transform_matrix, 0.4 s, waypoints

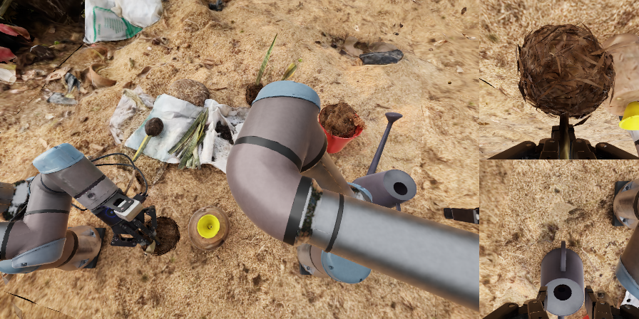R 110 -674 320, 22 -1 -98, 3 100 0, 46. L 29 82 215, -56 -53 -64, 70 -71 -2, 10. Camera 46 -163 788, 38 2 -93, 2 -100 -1
right matrix: -0.975 0.030 0.218 0.110 0.028 1.000 -0.010 -0.674 -0.218 -0.004 -0.976 0.320; gripper: 0.046
left matrix: 0.446 0.702 -0.556 0.029 0.462 -0.712 -0.529 0.082 -0.767 -0.021 -0.642 0.215; gripper: 0.010

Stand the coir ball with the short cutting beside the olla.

right matrix: -0.975 0.030 0.218 0.110 0.028 1.000 -0.011 -0.674 -0.219 -0.004 -0.976 0.320
left matrix: 0.446 0.702 -0.555 0.030 0.463 -0.711 -0.529 0.080 -0.766 -0.021 -0.642 0.133; gripper: 0.000
